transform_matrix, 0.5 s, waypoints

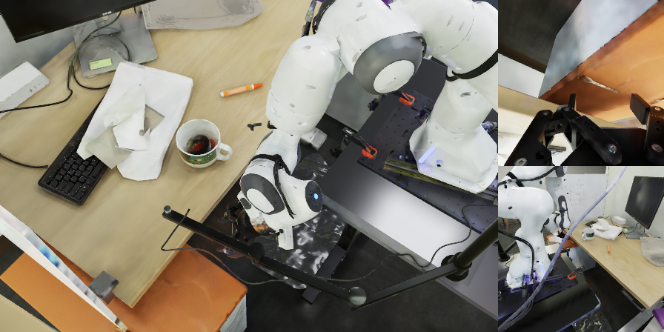R 343 477 -25, 54 32 -78, -60 80 -9, 75. Camera -9 835 1183, 30 -41 -86, -81 -59 0
matrix: -0.592 -0.599 0.539 0.343 -0.514 0.796 0.321 0.477 -0.621 -0.087 -0.779 -0.025; gripper: 0.075

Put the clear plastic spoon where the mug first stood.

matrix: -0.615 -0.467 0.635 0.377 -0.346 0.884 0.315 0.504 -0.709 -0.026 -0.705 -0.069; gripper: 0.074
